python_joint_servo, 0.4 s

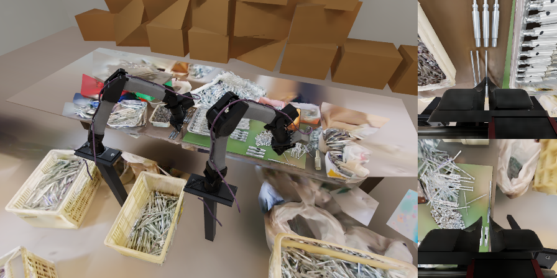R joints -41 92 62 -33 18 42, 251 -564 75, 12 -51 -85, -99 -8 -9, 17. L joints -51 123 92 -48 -15 -49, 286 -13 16, 33 2 -95, 0 -100 -2, 3. Camera -500 -481 839, 66 25 -71, 35 -94 0
right.servo_j([-0.710, 1.614, 1.077, -0.577, 0.309, 0.736])
right.gripper.move(0.017)
left.servo_j([-0.889, 2.148, 1.609, -0.831, -0.268, -0.863])
left.gripper.move(0.003)

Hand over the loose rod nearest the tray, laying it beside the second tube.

right.servo_j([-0.645, 1.339, 0.980, -0.681, 0.022, 0.582])
right.gripper.move(0.026)
left.servo_j([-0.818, 1.960, 1.629, -0.848, -0.131, -0.779])
left.gripper.move(0.000)
